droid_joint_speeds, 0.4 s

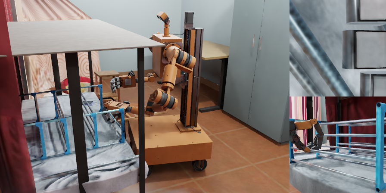R joints 54 -69 -85 -94 19 -27 90, 321 -323 216, -5 99 12, -59 -12 80, 114, tips -130 -31 146, -226 -161 109, -204 -194 105, -175 -219 94. L joints -115 -49 -5 99 87 -57 59, 476 236 91, 1 -4 -100, 92 39 -1, 8, tips -136 67 121, -120 92 116, -80 100 106, -57 124 99. Torso joints 358. Base. Camera 584 2129 964, -17 -92 -34, -98 18 0

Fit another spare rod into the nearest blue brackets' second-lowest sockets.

[0.00, 0.00, 0.00, 0.00, 0.00, 0.00, 0.00, 0.00, 0.000, 0.000, 0.000, 0.000, 0.000, 0.000, 0.000, 0.000, 0.000, 0.000, 0.000, 0.000, 0.00, 0.00, 0.00, 0.00, 0.00, 0.00, -0.01, 0.90, 0.000, 0.000, 0.000, 0.000, 0.000, 0.000, -0.015, 0.018, 0.018, -0.015, 0.018, 0.011, 0.000, 0.000, 0.000, 0.000]
